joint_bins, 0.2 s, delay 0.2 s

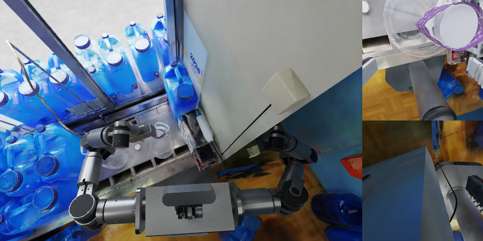R joints 157 -49 37 118 83 -116 -21, 302 -438 365, 2 0 -100, -100 -2 -2, 78. L joints -155 -84 151 -112 -69 110 -105, 350 196 460, 5 -22 -97, 20 -95 23, 78. Camera 70 20 1469, 35 -1 -94, -6 -100 -1

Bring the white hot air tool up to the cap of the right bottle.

128 128 128 128 128 128 128 254 136 108 132 130 153 124 113 254
